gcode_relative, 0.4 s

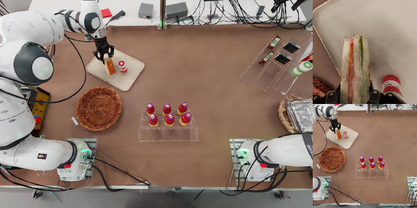R 588 -137 106, -36 2 -93, 63 -74 -25, 45. Camera 2 -492 932, 32 2 -95, 1 -100 -2

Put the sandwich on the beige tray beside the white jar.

G91 G1 X-0.4 Y-0.2 Z-16.5 A0.0 B0.0 C-0.1 S4.9
